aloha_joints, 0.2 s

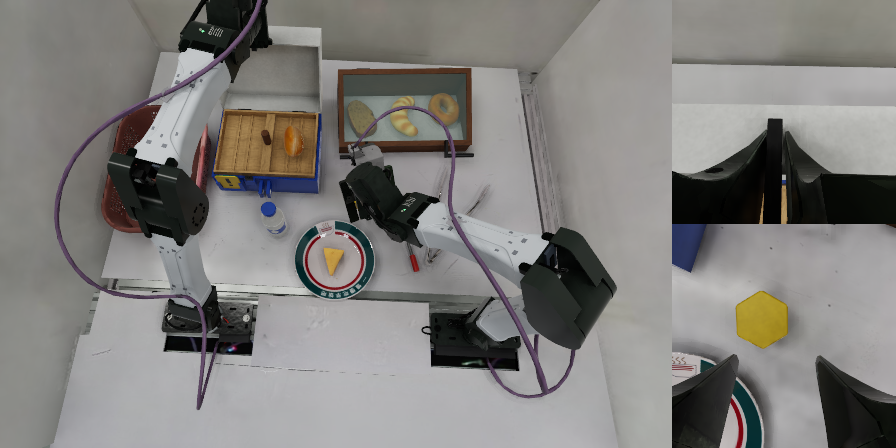R joints 50 93 55 -13 21 20, 288 -43 90, 65 21 -73, 36 -93 5, 65. L joints -13 118 120 -28 -10 -6, 582 209 295, 90 0 -44, 1 -100 0, 10. Camera -26 25 839, 31 0 -95, 5 -100 2
[-0.229, 2.051, 2.087, -0.490, -0.179, -0.113, 0.12, 0.873, 1.620, 0.959, -0.223, 0.375, 0.346, 0.75]

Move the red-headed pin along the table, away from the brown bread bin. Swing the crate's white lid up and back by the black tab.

[-0.229, 2.040, 2.079, -0.468, -0.188, -0.112, 0.04, 0.858, 1.619, 1.002, -0.197, 0.318, 0.323, 0.76]
